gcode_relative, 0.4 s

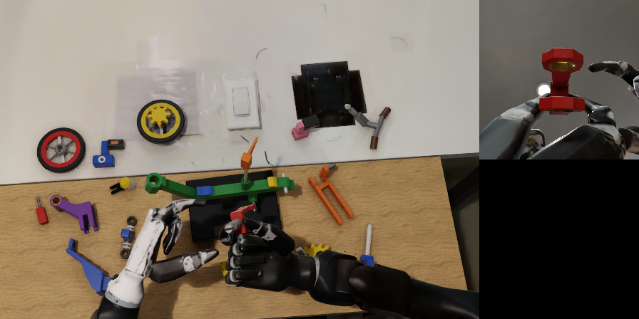R 356 -7 291, 33 31 89, 3 94 -34, 16, tips 15 91 168, 13 126 187, 6 91 124, -8 97 116, -31 110 118. L 352 38 285, 5 -98 18, 93 11 35, 61, tips -14 84 165, -13 161 170, -3 110 116, 11 112 111, 35 114 109. Camera 139 15 1118, 35 -4 -94, -12 -99 0

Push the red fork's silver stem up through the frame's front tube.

T1 G91 G1 X0.0 Y0.0 Z0.0 A0.0 B0.0 C0.0 S0.0
T2 G91 G1 X1.3 Y-14.5 Z-5.3 A1.1 B1.0 C1.5 S57.8
